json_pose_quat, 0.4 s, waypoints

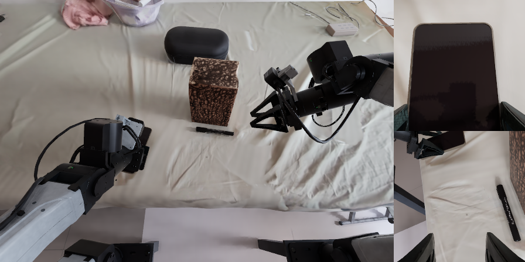R 312 -94 202, 1 84 -54, 90 -24 -35, 44. L 291 253 83, 63 3 -78, -22 -95 -21, 73. Camera 67 60 572, 49 -1 -87, -2 -100 0
{"right": {"position": [0.312, -0.094, 0.202], "rotation": [0.401, -0.745, -0.466, -0.260], "gripper": 0.044}, "left": {"position": [0.291, 0.253, 0.083], "rotation": [0.063, -0.933, 0.137, -0.327], "gripper": 0.073}}

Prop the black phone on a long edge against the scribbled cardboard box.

{"right": {"position": [0.313, -0.094, 0.202], "rotation": [0.399, -0.744, -0.470, -0.260]}, "left": {"position": [0.312, 0.179, 0.124], "rotation": [0.047, -0.816, 0.375, -0.438], "gripper": 0.061}}
